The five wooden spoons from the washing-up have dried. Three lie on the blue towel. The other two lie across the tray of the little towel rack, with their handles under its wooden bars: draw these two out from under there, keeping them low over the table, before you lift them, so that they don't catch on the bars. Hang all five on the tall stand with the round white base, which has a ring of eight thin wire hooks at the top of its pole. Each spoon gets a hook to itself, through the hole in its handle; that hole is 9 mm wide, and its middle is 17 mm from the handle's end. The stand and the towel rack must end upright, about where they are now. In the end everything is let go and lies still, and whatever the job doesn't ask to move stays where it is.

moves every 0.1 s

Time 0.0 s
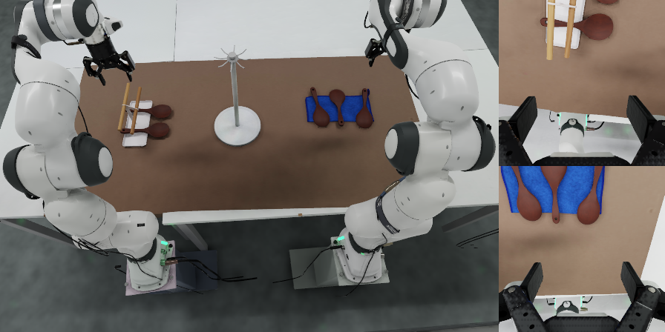C565 R614709448503600492600497502088e601651334 L380706428502598481598501518088e388652326

R493502504499500500460
R486504509498499500460
R472513518497499501460
R461519526496498501472
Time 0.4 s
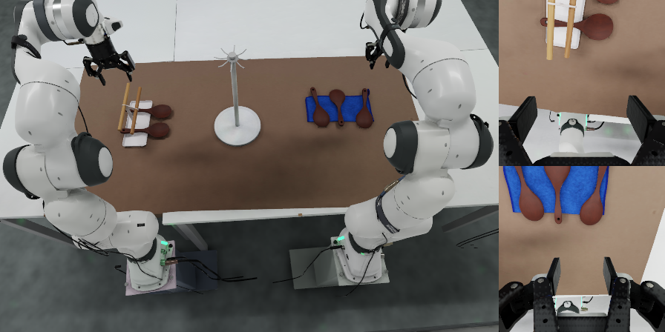C565 R610711449504600491600497504049e600652337 L380706428502598481598501518088e388652326

R452531534495498501488
R447540539494498502493
R447549541493498502500
R449554542494498502500
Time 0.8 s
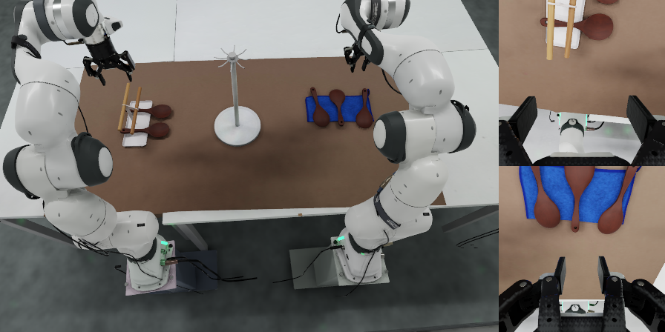C565 R595723457504599484600497508040e597656348 L380706428502598481598501518088e388652326

R452559541494497502500
R455561539495497502500
R458563535496497502500
R460565532496496502500
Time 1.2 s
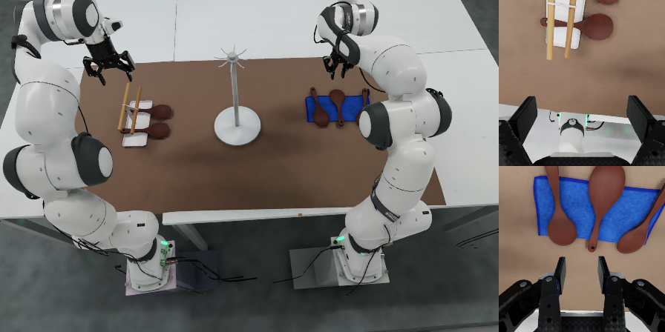C565 R582743465505597478599498513040e593665362 L380706428502598481598501518088e388652326

R464568527497496502500
R467570522498496502500
R475566516
R481560511
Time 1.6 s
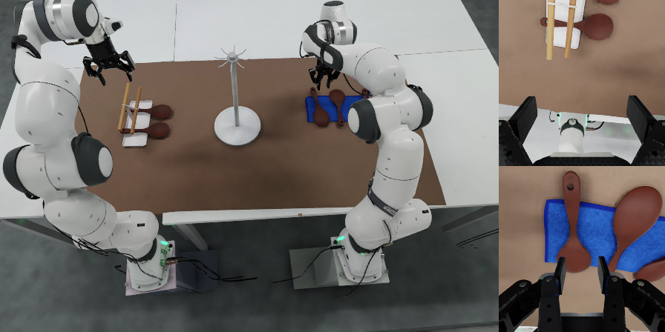C565 R574765470506597475598499518040e590673371 L380706428502598481598501518088e388652326

R488547505
R492537500
R494525497
R495516496
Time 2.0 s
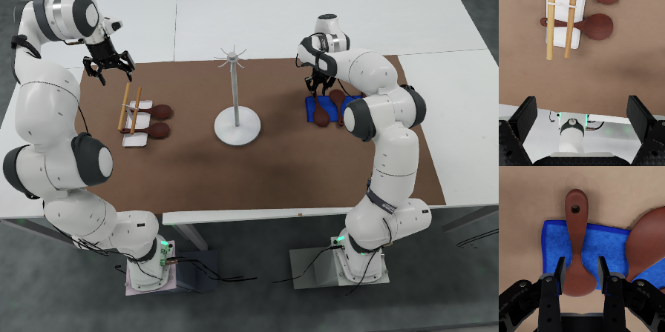C565 R572778471506597475598499518040e589677375 L380706428502598481598501518088e388652326

R495507497
R495503498
R495500498
R495499499
R495499498
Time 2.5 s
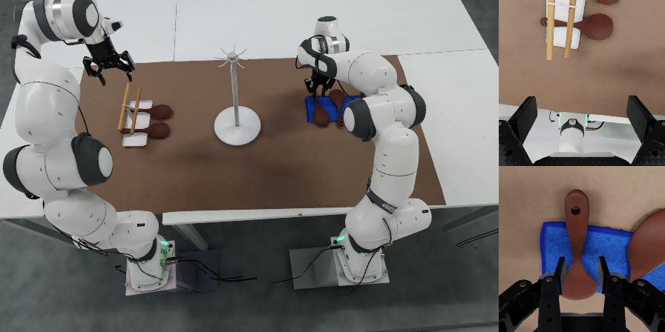C565 R572779471506597475598499518040e589677375 L380706428502598481598501518088e388652326

R495499498
R496499498
R497498497
R499497497
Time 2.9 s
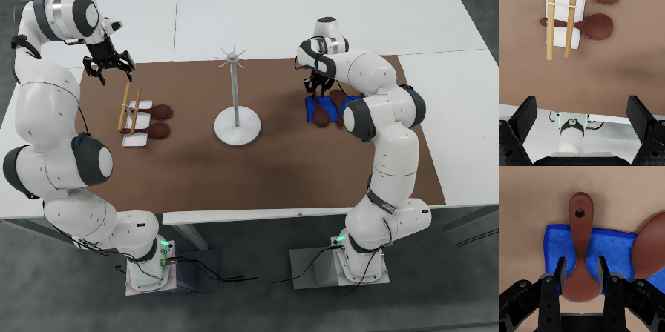C565 R571780471505597476599500517040e589677375 L380706428502598481598501518088e388652326

R500497498
R501498498
hold
hold
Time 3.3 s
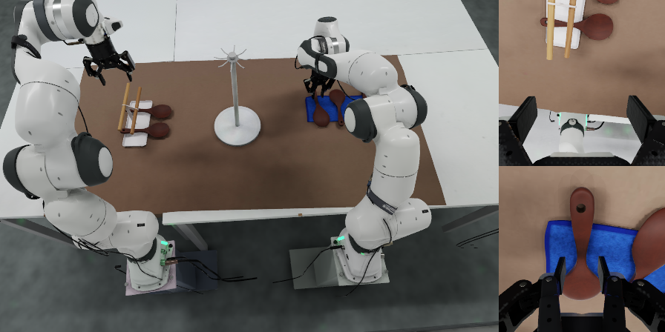C565 R571779470504597476599500517040e589676374 L380706428502598481598501518088e388652326

hold
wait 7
R500505501
R500510500
R500513498
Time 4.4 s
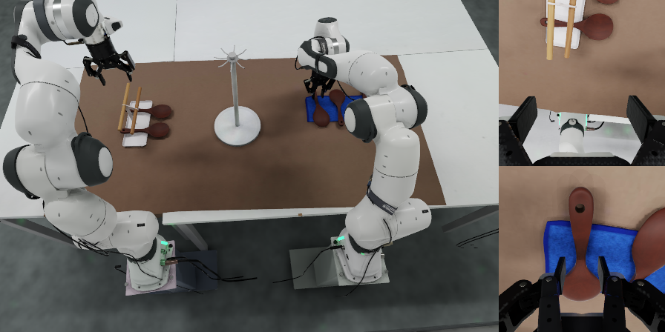C565 R571779470504597476599500517040e589676374 L380706428502598481598501518088e388652326

R500516497
R500516497
R500515498
R500512499
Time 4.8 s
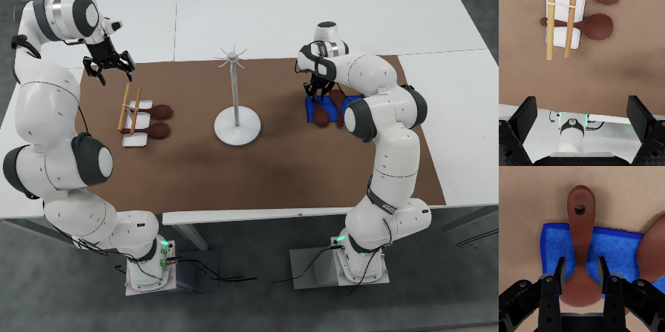C565 R571783468504597476599500517040e589676374 L380706428502598481598501518088e388652326

R500509500
R500506501
R500504501
R500504501
R500503501
R500503501
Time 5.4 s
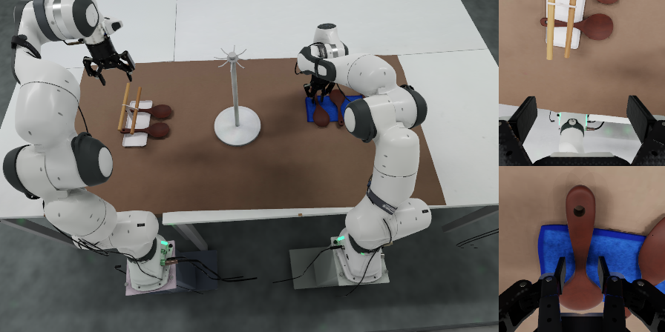C565 R571784468504597476599500517040e589676374 L380706428502598481598501518088e388652326

R500503501
R500502501
hold
hold
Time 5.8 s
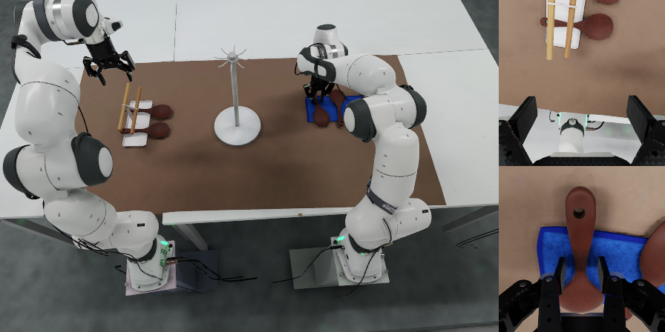C565 R571785468504597476599500517040e589676374 L380706428502598481598501518088e388652326

R500499501
R500499501
R500499501
R500499501
R500499501
R500499501
R500499501500500500460
R500500501500500500460
R500499501500500500462
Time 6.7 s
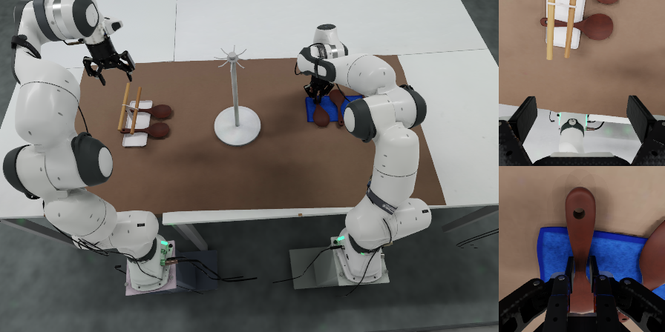C565 R571785468504597476599500517018e589676374 L380706428502598481598501518088e388652326

R500499501500500500479
R499494501500500500485
R499489500500500500486
R498477498500500500486
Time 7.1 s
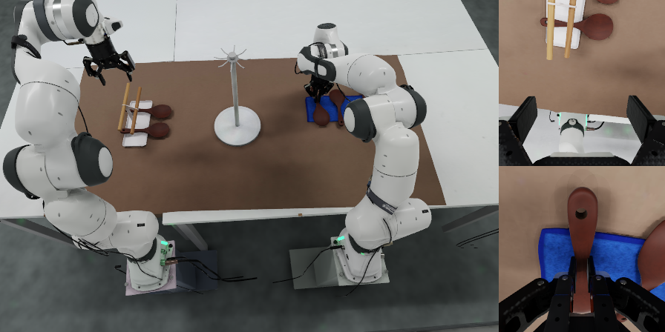C565 R571784469504597477599500517015e589676374 L380706428502598481598501518088e388652326

R497466495
R494452488
R490442483
R483435475504498501490
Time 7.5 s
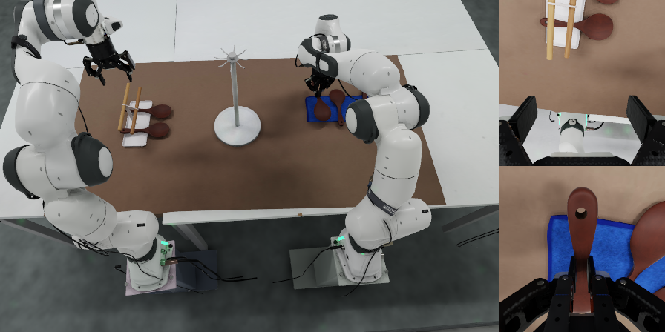C565 R570773469504597478599500517015e589672370 L380706428502598481598501518088e388652326

R477432470509496501490
R471431460517492503490
R467431450523490504490
R465434441528488505490
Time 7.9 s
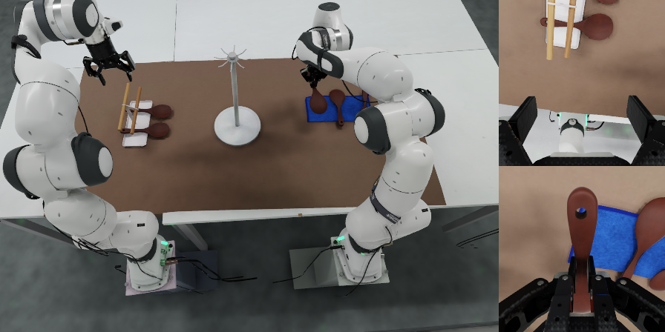C565 R560752466500600495597501523015e590661355 L380706428502598481598501518088e388652326

R465437433530486506490
R464442429531485507490
R463446428531485508490
R466455434528486508490
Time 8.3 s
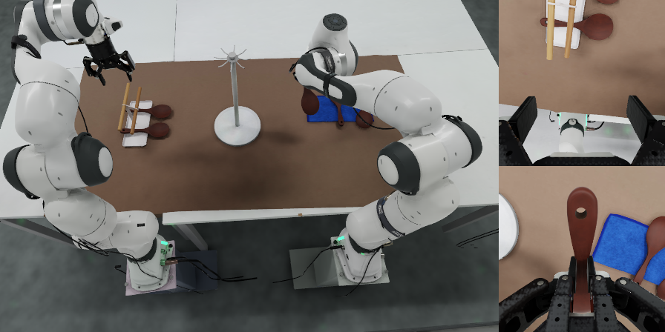C565 R547732452489596525593501536015e595650325 L380706428502598481598501518088e388652326

R469462440525487508490
R476473451520489507490
R481480460516491505490
R488488470512493504490
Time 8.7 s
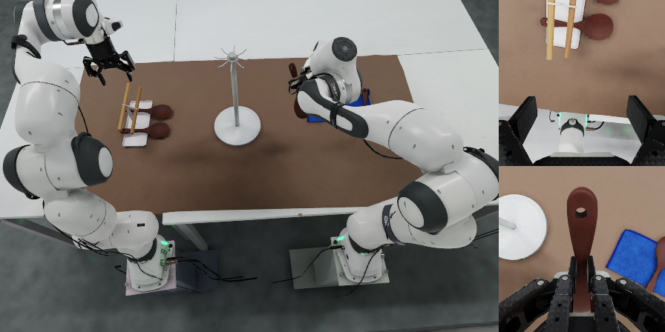C565 R538722440478588543589501545015e600649306 L380706428502598481598501518088e388652326

R491493477509495502490
R495497482506496501490
R498500486503497500490
R499501488502498500490
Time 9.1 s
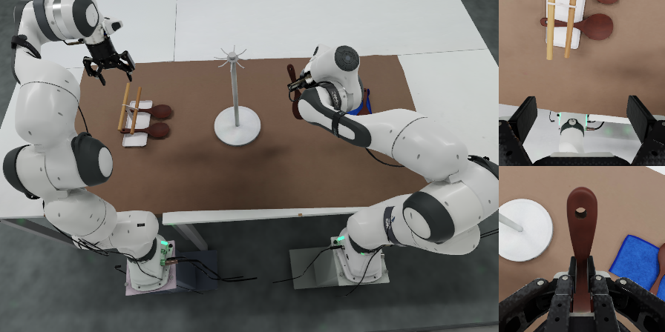C565 R537720438475585546588500547015e602649301 L380706428502598481598501518088e388652326

R500501489
R500501489
R500502489
R500501489
